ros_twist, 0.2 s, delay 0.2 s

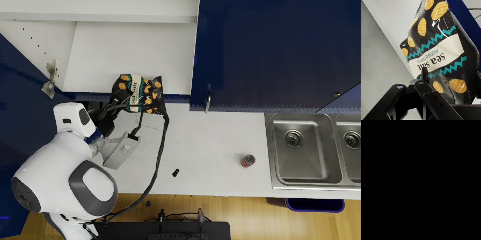R 554 142 728, 78 -31 -55, -33 54 -77, 50. Camera 276 -12 1327, 34 0 -94, -1 -100 0

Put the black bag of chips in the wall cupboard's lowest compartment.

twist: {linear: {x: 0.103, y: -0.002, z: -0.012}, angular: {x: 0.00, y: 0.00, z: 0.00}}
gripper: {position: 0.041}
